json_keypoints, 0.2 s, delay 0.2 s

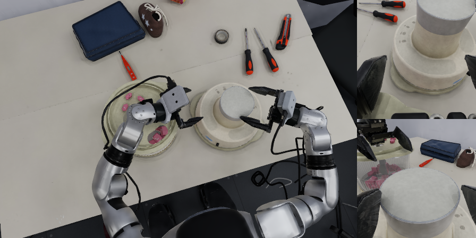R 281 -216 179, 61 79 -10, 79 -61 0, 83. L 325 -73 170, 7 -89 -45, -99 -10 4, 82. Camera 138 30 831, 24 -7 -97, -30 -95 0
{"right": {"points": [207.9, -310.4, 190.5, 239.7, -184.4, 178.6, 321.4, -246.9, 178.8]}, "left": {"points": [317.0, 34.0, 224.2, 274.5, -77.8, 172.3, 376.2, -67.8, 168.3]}}

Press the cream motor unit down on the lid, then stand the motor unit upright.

{"right": {"points": [187.8, -330.9, 168.5, 223.2, -205.1, 168.6, 303.5, -270.1, 167.9]}, "left": {"points": [319.8, 1.8, 221.9, 261.5, -103.8, 171.6, 364.6, -109.5, 170.2]}}
